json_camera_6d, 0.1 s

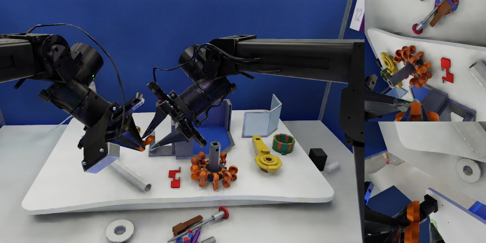R -64 37 584, -77 64 8, 64 73 24, 25. L -85 46 567, 66 59 46, -75 50 44, 9. Camera 465, 0 -88 -48
{"right": {"position": [-0.064, 0.037, 0.584], "rotation": [-0.097, -0.230, 0.968, 0.636, 0.734, 0.238], "gripper": 0.025}, "left": {"position": [-0.085, 0.046, 0.567], "rotation": [-0.025, 0.634, -0.773, -0.748, 0.501, 0.436], "gripper": 0.009}}

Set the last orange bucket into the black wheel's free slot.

{"right": {"position": [-0.065, 0.036, 0.584], "rotation": [-0.097, -0.231, 0.968, 0.634, 0.736, 0.239], "gripper": 0.021}, "left": {"position": [-0.086, 0.046, 0.568], "rotation": [-0.025, 0.634, -0.773, -0.748, 0.501, 0.435], "gripper": 0.000}}
